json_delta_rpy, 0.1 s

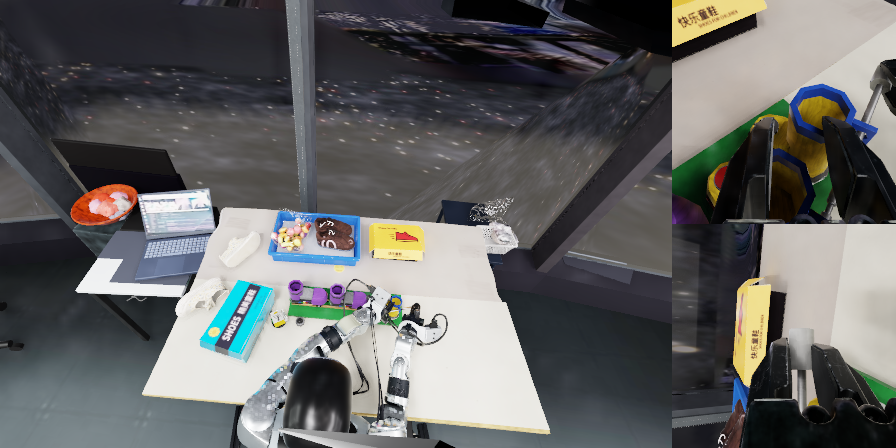R 413 -271 94, 88 -35 -31, -37 -12 -92, 14. L 421 -174 108, 70 -60 -39, -64 -77 2, 27. Camera -85 -15 1019, 67 5 -74, 11 -99 3

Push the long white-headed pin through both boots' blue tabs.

{"right": {"position": {"x": -0.4, "y": 1.4, "z": 0.9}, "grip": 0.00}, "left": {"position": {"x": 0.0, "y": 0.1, "z": 0.3}, "rotation": {"roll": -0.1, "pitch": -0.1, "yaw": 0.2}, "grip": 0.34}}
